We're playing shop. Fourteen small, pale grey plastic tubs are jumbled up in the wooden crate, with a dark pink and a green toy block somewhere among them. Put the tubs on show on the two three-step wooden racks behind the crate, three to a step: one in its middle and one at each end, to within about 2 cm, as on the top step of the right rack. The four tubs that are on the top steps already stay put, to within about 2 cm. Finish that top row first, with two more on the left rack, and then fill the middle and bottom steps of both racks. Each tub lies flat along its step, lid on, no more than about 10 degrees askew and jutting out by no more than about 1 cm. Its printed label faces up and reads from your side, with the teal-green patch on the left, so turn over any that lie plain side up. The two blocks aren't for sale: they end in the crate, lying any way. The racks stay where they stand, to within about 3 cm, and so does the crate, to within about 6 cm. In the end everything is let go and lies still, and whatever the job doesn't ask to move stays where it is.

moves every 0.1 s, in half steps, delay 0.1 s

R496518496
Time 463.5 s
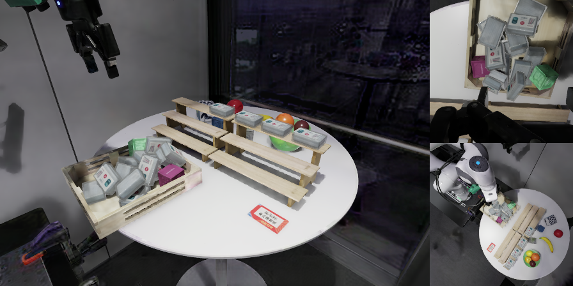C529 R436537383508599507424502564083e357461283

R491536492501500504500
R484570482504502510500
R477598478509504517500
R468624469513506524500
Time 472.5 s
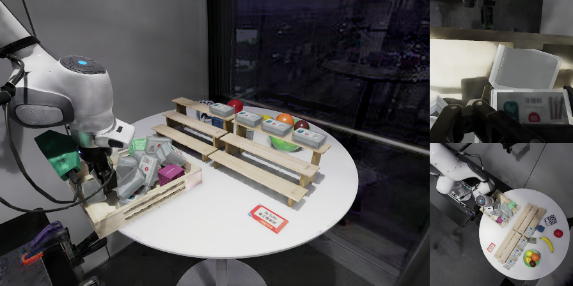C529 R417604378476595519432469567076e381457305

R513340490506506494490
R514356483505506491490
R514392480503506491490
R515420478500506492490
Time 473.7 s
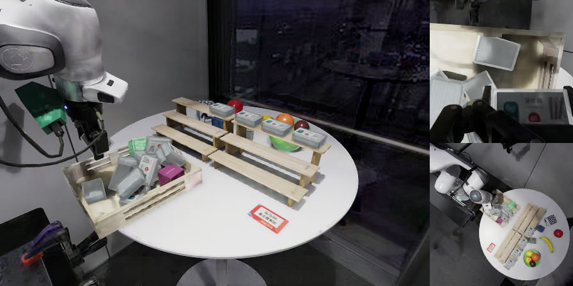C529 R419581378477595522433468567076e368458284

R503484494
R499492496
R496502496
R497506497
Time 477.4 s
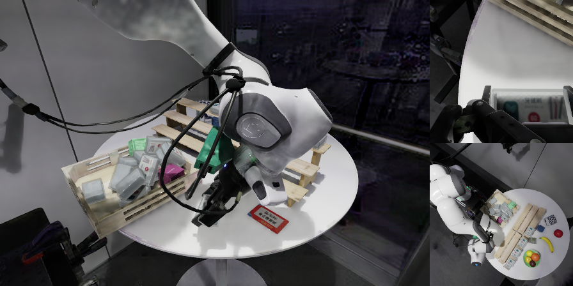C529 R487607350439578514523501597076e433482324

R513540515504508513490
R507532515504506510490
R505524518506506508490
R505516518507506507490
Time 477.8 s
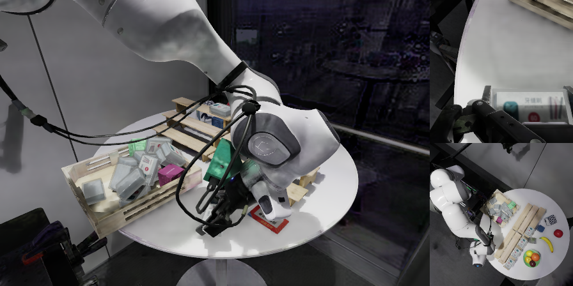C529 R489613349436575514524503597076e438488325

R503510517507506507490
R505506515507506507490
R505504515506506506490
R505504515506506506490
R502504516507506507490
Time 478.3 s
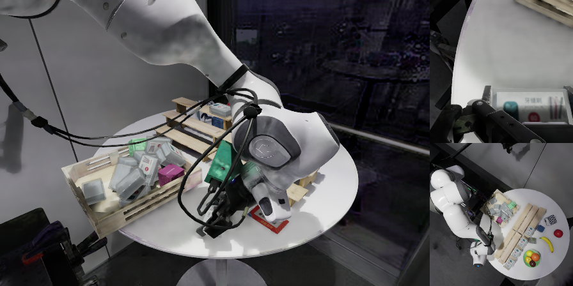C529 R489614350436575515525502597076e439489325

R500504511506504506490
R502506507503502506490
R503504503
R500502503
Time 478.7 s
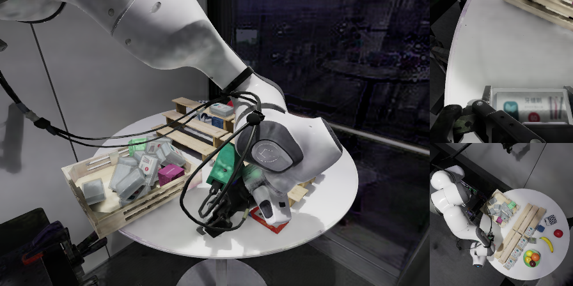C529 R489614351434573517527501596076e440491325

hold
hold
hold
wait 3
R501502499500500497514
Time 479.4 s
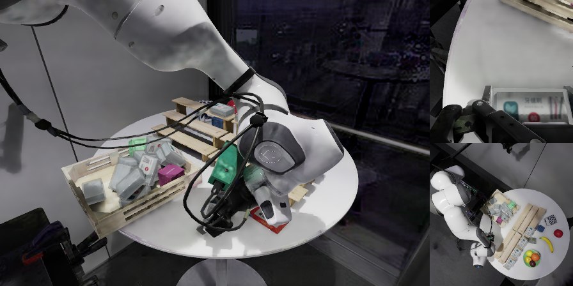C529 R489614352433572518526501596076e440491325

R501502499500500497507
R501502499500500497507
hold
R496500499
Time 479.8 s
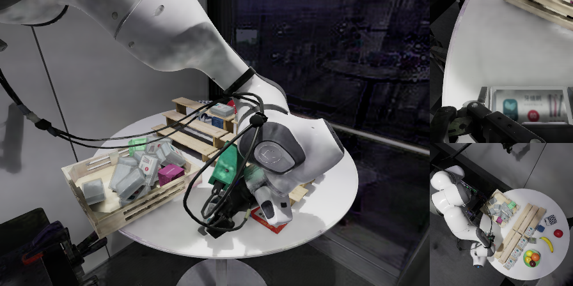C529 R490615352434573518527501596083e440491325

R493498499
R493498499
R494498497
R496498499
R497496497
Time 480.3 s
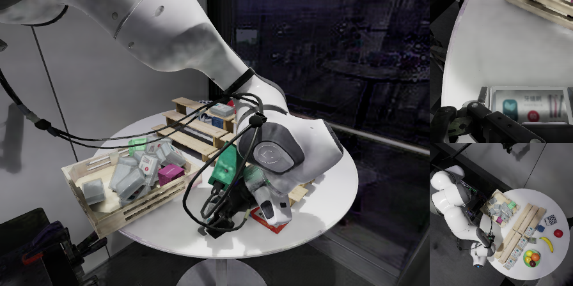C529 R489615352434573517527501596083e440491325

R499496499
R506478497
R513460496
R517450494507492496500
R518446493514484494500
R520448491532458484500
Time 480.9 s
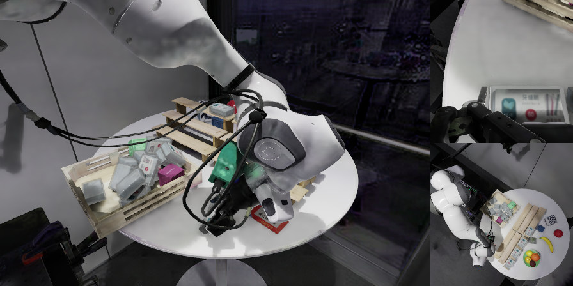C529 R491613352435574518526499597083e440490325

R521456487548438476500
R517462483560414469500
R512466481567398462500
R507470481570388459500
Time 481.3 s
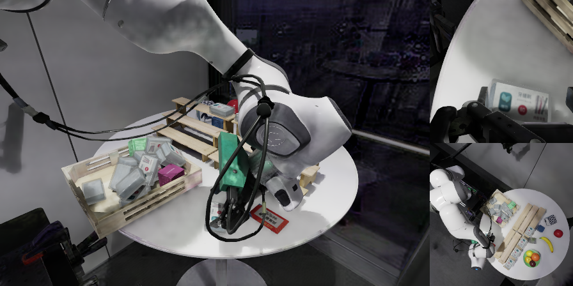C529 R494608352439577518494473596083e437487323

R503472483571384458500
R503472483569380458500
R504472482566378458500
R504472482561374459500
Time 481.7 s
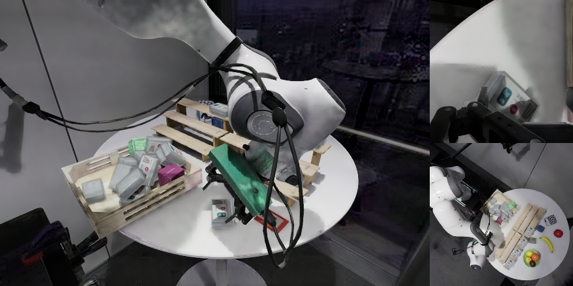C529 R497605352449584516432449552083e433481319

R504472479559372459500
R505472480554370461500
R507472479552370461500
R508472477547368462500
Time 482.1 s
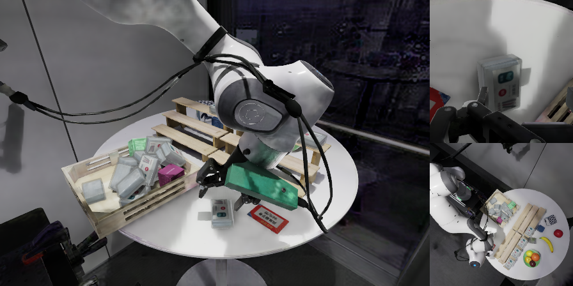C529 R498603352457589513410457492083e430477316

R510472479545366462500
R511470477539370465500
R511470477535372467500
R510476479525390471500
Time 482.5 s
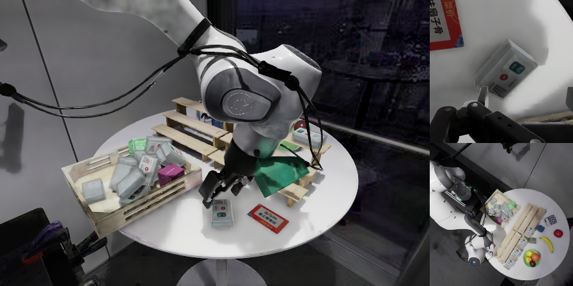C529 R500600351468594511437487423083e426473313

R508482480518406476500
R501496482510438484500
R497510483504462490500
R497510483500480494500
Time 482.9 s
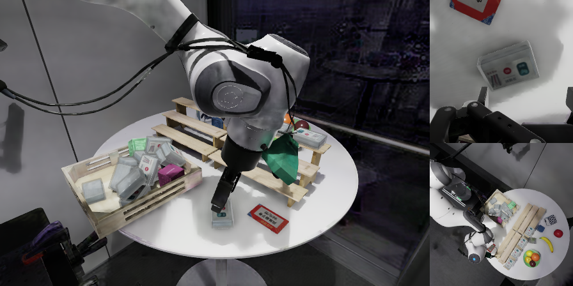C529 R500599351473596509469500405083e423471312

R500504483499488496500
R504498484497490497500
R505492486497492497500
R508492486497494497500
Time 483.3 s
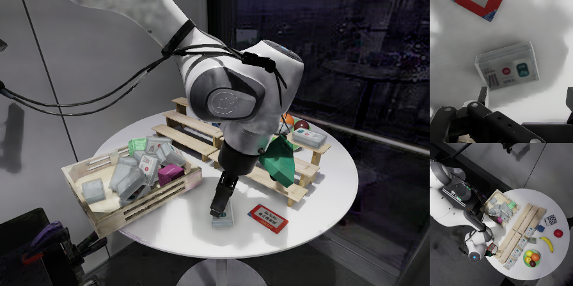C529 R500601351473596509472501404083e423471312

R508492486497494497500
R507492487
R504492493
R503492497
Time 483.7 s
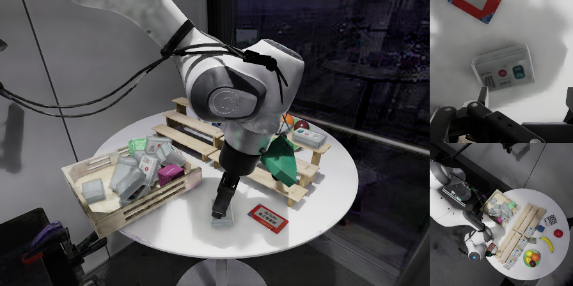C529 R500601349474596507474500403083e423471311

R500494500
hold
hold
hold
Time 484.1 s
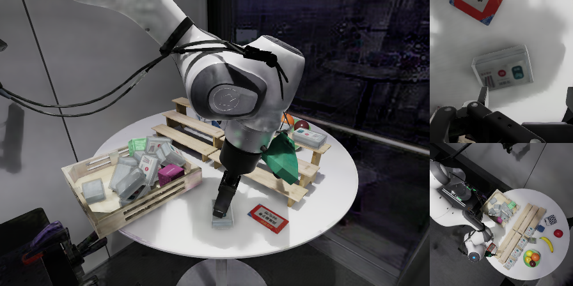C529 R501600349475597507474500403083e423470311

hold
hold
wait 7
R507496510499492499500
R515488520499484496500
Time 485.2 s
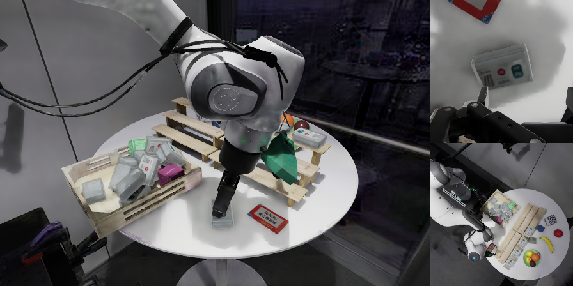C529 R500600349474596506475500403083e423470311

R523480531497468494500
R531474543497456494500
R529478542497456494500
R528490538499460496500
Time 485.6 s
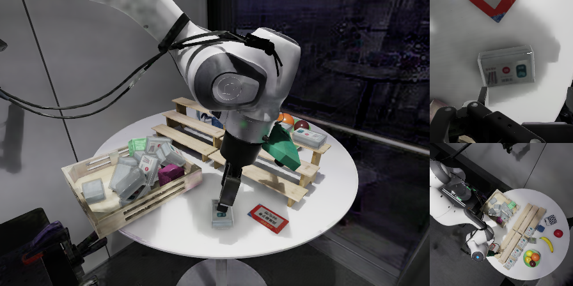C529 R502597351477597501490499401083e423470312

R520512525499474499500e530520498
R514530517500484500500e535522489
R513532512501492501500
R516528510
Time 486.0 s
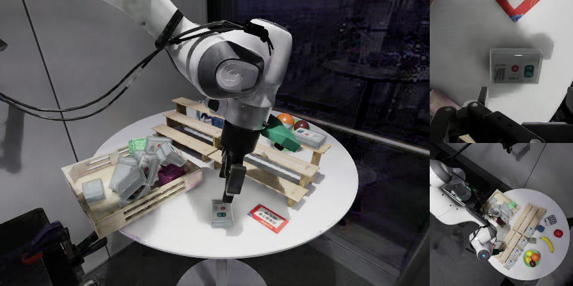C529 R502596354478598495505496400083e423471313

R520522508
R520516511
R520512514
R520512514
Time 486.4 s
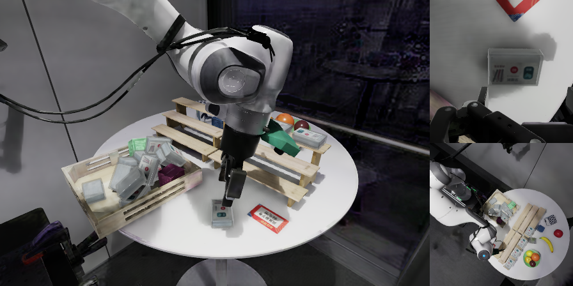C529 R503598354478597496505497400083e425472312

R516510510
R509508505
R504504501
hold
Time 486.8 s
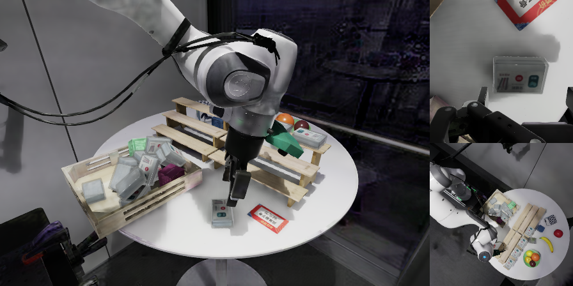C529 R505599355478597497505498400083e427473312

R497496500
R496496499
R496496499
R496496499
R497496497
R497496497
R497496497
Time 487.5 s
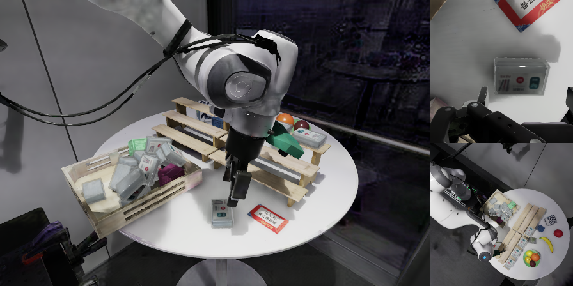C529 R505600356478598497505498400083e427474312

R497496497
R487508496500502494500
R480520495503502489500
R474538495503502486500
R470550491504500484500
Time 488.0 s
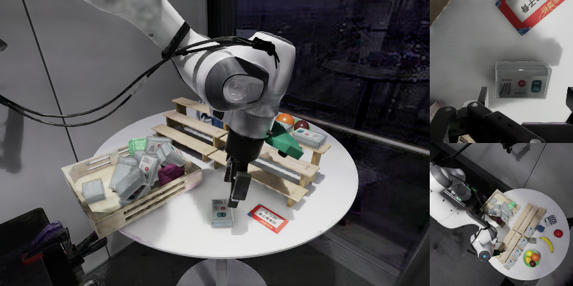C529 R505601356481598498504499400083e427474312

R472546489501500490500
R476536491500500494500e500498483
R483522489e502500480
R490514493
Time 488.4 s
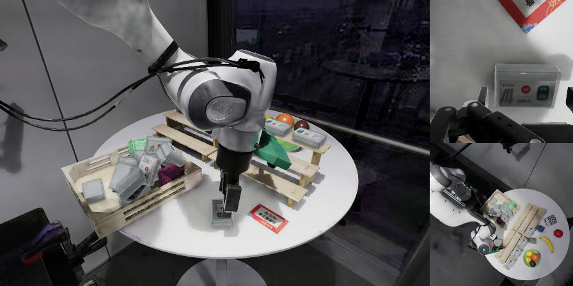C529 R502608356486599499504499400083e427473311

R494514494
R496516496
R494516497
R494518500
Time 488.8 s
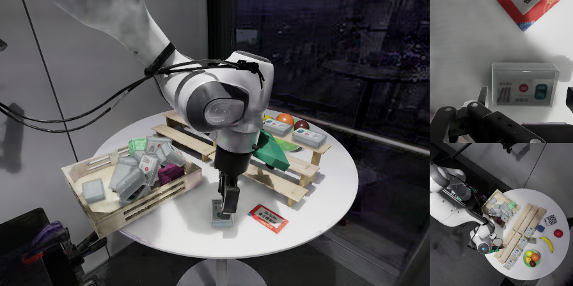C529 R502608355487599499504499400083e427473309

R494518500e514508483
R494518500e514510480
R496518501
R497520500
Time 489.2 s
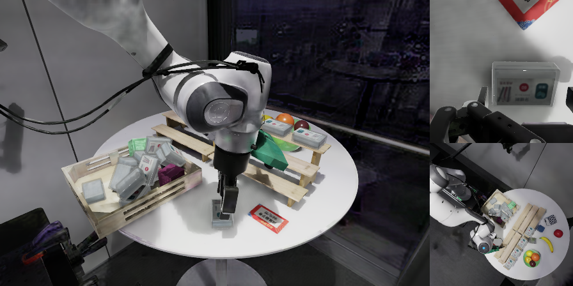C529 R501609355487599498504499400083e427473309

R497520500
R497520500
R497520503
R496520501e517512483
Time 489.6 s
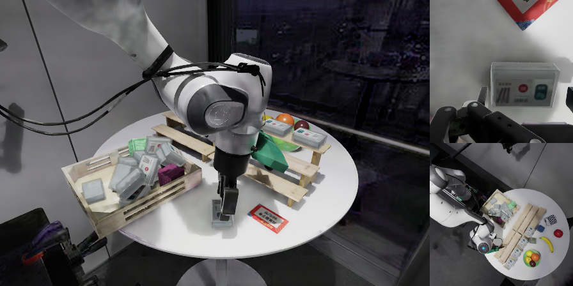C529 R502609355487599499504499400083e428474307

R496520501e517512480
R496518501
R499516501
R499514501
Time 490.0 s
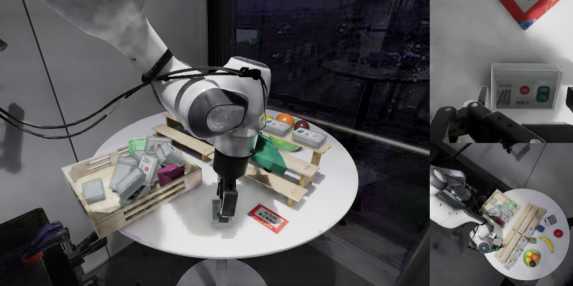C529 R501611355487599499504499400083e429474306

R497514503
R497512503
R497518503
R496522501
R496528501e520516485
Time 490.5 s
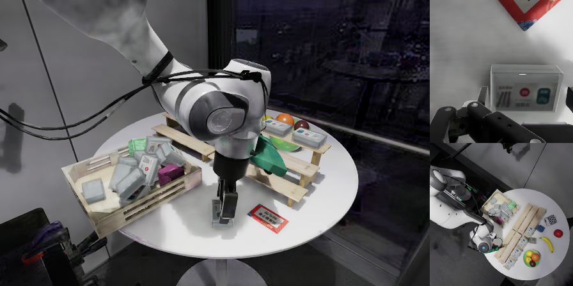C529 R501612355487599499504499400083e430475305

R494532500e521518484
R494528503
R496522501
R496514501
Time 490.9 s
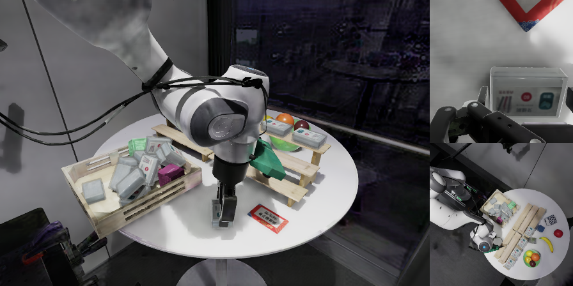C529 R501615355487599499504499400083e432476304

R497510503
R497506503
R497506503
R497508500
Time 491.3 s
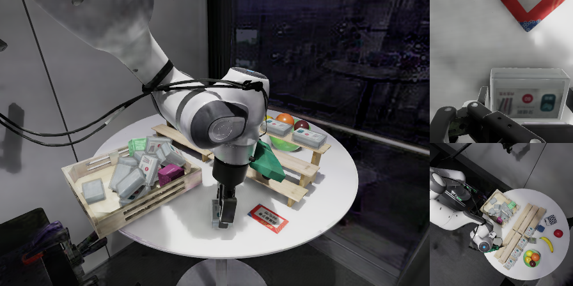C529 R501615355487599499504499400083e432477304

R499506499
R499506499
hold
hold
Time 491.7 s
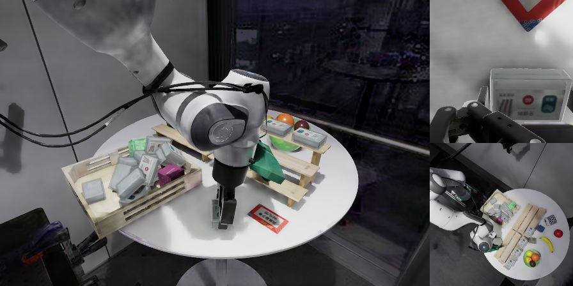C529 R501616355486599499503500400083e433477303

hold
hold
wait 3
R501498499499500499460
R501498499499500499460
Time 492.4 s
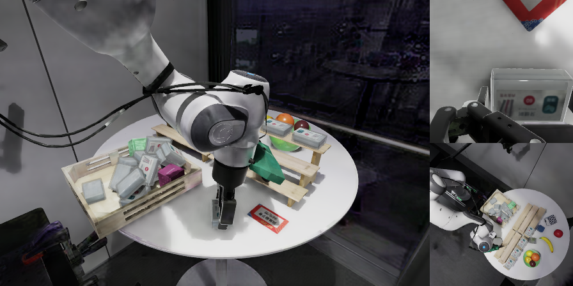C529 R500616355486599500504500400083e433477303

R500498500499500499460
R499492499500500500460
R499492499500500500460
R499492499500500500460
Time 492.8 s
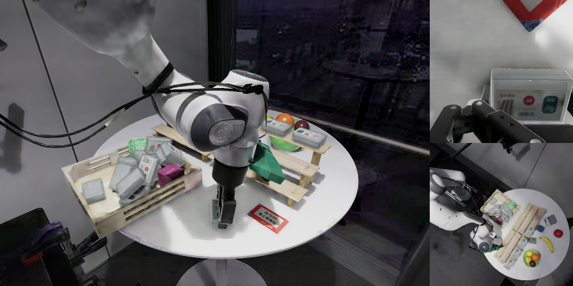C529 R501616355486599500504500400077e433477303

R499494499
R499494499
R499494499
R499494499
R493474496
R489456495
R485418516
R475386537499502499490
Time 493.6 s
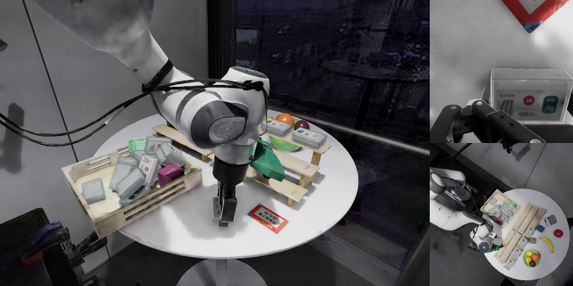C529 R501614356487599500504501400077e431476303

R462368574499504499490
R454360603500504497490
R446374628499510496490
R443394645500514494490
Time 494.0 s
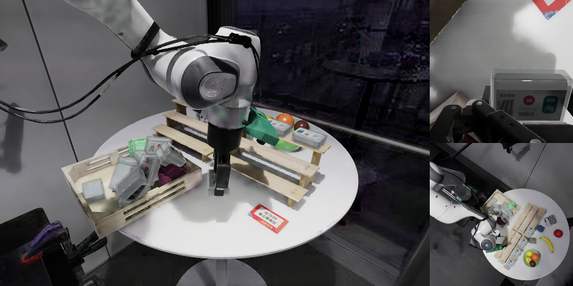C529 R498597367490599501502501400077e423470306

R444418657501524496490
R445436664503532497490
R451450661503548497490
R455460659503558500490
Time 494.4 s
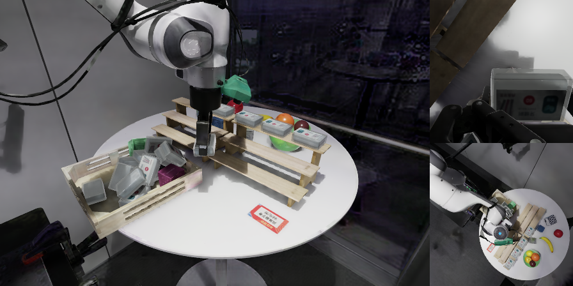C529 R490585390496600502491502400077e416467313

R462468652503572500490
R469476648503580500490
R476488638501588501490
R480498633503594503490
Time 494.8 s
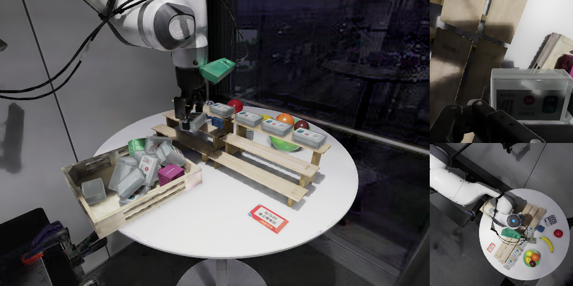C529 R481578412500600505455505411077e414467320

R483504625503598506490
R485506622503598506490
R488506616503596506490
R489504612503596506490
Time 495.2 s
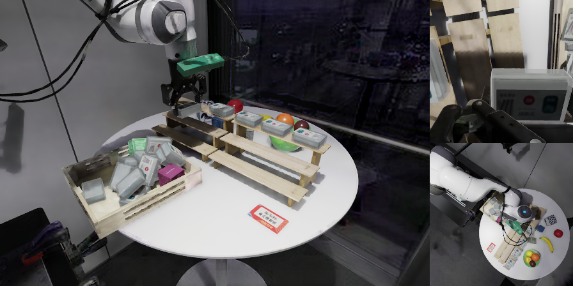C529 R476576429503600508417507444077e415470327

R489504609503592506490
R491504605503588506490
R492504601503582506490
R492504598501580504490
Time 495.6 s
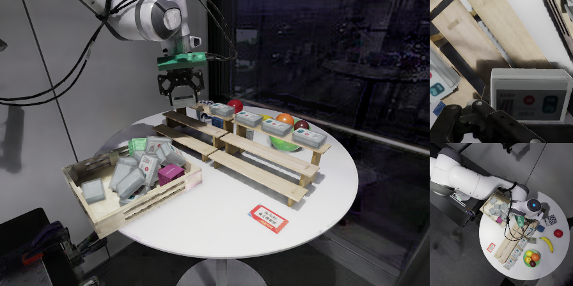C529 R471575443505599510401506489077e415474335

R493504593501574504490
R492504592501570504490
R493504591501562504490
R493506588500558503490
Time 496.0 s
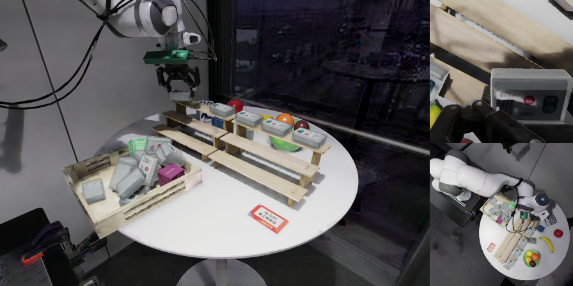C529 R468573455507599511404503528077e415478342

R495506586500552503490
R496508585501548501490
R496510582500542500490
R499512579500536500490
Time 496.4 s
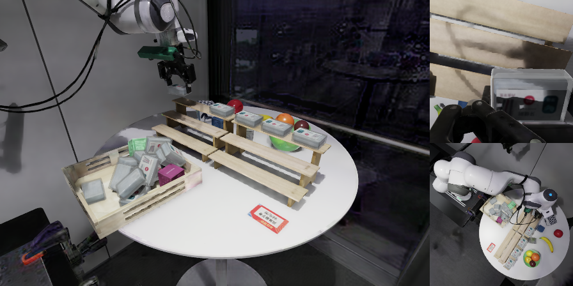C529 R465571466508599512415500553077e414483349

R501522574497530500490
R506530569497526500490
R512542559497516500490
R515552551496508499490
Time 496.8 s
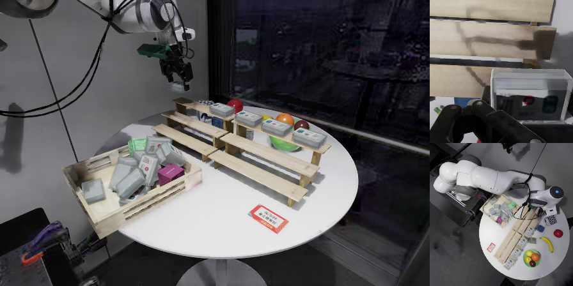C529 R464572474508599512424498565076e414489355

R516554541
R513552532
R509546522
R503540514
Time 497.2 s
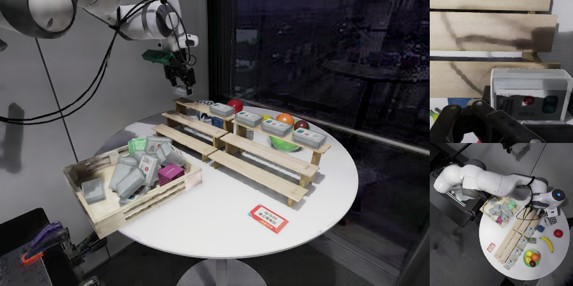C529 R466577478508599512426498567077e416496359

R500530508
R499520510
R500516511
R500516511
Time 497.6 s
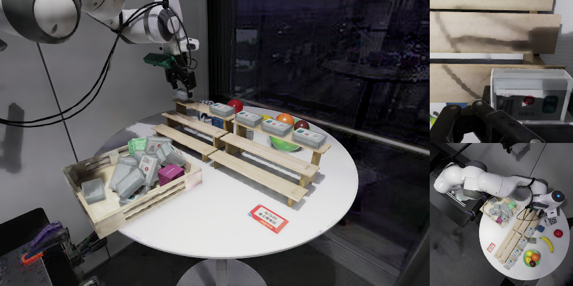C529 R466580478507599511426498567077e416498360

R500516511
R500516511
R499514513
R499512510
R500506506
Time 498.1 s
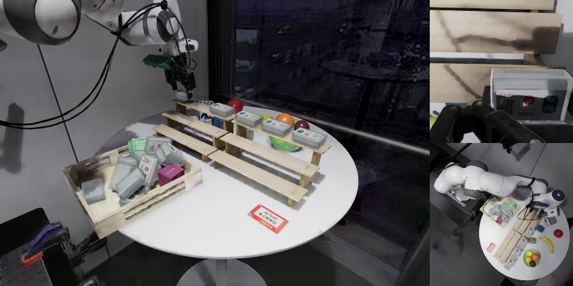C529 R466581480509599510426500567077e415499362

hold
R504498496
R503496494
R501496496
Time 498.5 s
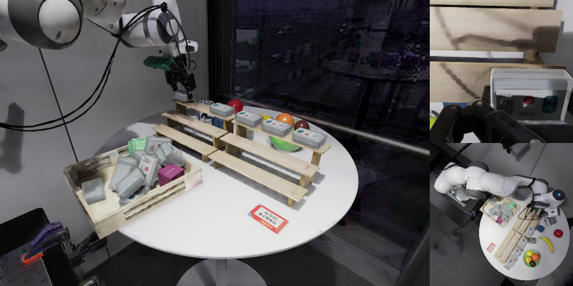C529 R466582480510599510426500567077e415500363

R497498497
R497500497
hold
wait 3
R497500497501500501514
